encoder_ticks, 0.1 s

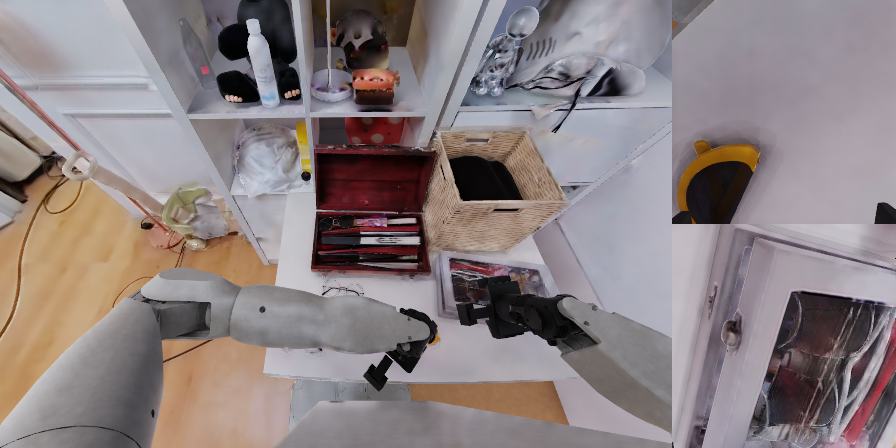R joints 30 -63 7 136 45 -36 65, 325 -302 177, 34 -2 -94, 93 14 33, 80. L joints 46 24 -98 -115 -51 -35 85, 238 -80 94, 0 0 -100, 66 75 0, 64. Torso joints -248. Base. Head 0 58. Camera 160 60 804, 53 0 -85, 0 -100 0
2386,1334,2126,3593,2558,1637,2784,80,2572,2325,932,735,1470,1650,3013,64,-248,0,0,2048,2048,2703

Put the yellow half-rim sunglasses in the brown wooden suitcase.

2386,1334,2126,3593,2558,1637,2784,79,2585,2290,921,757,1470,1577,3008,64,-248,0,0,2048,2048,2703
